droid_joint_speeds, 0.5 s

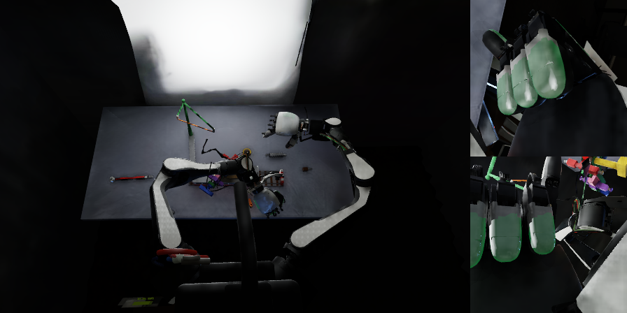R joints -32 -63 100 -72 71 -4, 481 -180 170, -32 38 -87, -31 -91 -28, 84, tips 25 124 70, 31 15 81, 15 70 -3, 30 67 -19, 44 66 -31. L joints 24 -110 85 120 -67 32, 248 -171 39, 20 -46 -86, -92 -40 0, 38, tips 7 -107 87, 6 -43 90, 16 -80 19, 36 -79 13, 54 -79 7. Camera -132 25 1203, 46 -3 -89, -1 -100 2

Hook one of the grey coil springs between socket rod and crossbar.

[0.00, 0.00, 0.00, 0.00, 0.00, 0.00, 0.08, 0.000, 0.000, 0.000, 0.000, 0.000, 0.000, 0.000, 0.000, 0.000, 0.000, 0.000, 0.000, 0.000, 0.000, 0.000, 0.06, -0.03, 0.04, 0.00, 0.01, 0.05, 0.65, 0.000, 0.002, 0.000, 0.000, 0.000, 0.000, 0.000, 0.000, 0.000, 0.000, 0.000, 0.000, 0.000, 0.000, 0.000]
